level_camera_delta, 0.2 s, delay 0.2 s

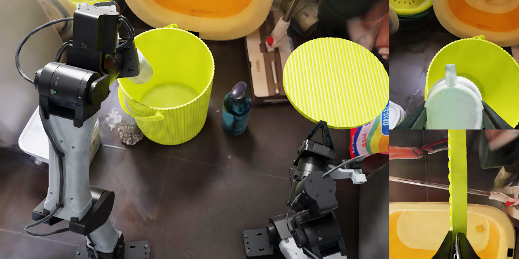R 285 711 329, 35 -2 94, 2 100 1, 5. L -151 582 439, 3 65 76, 99 -11 6, 40. Camera 1032, 0 91 41, 100 0 0

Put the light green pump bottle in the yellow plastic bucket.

R500500500500500500495 L522541545493498498460
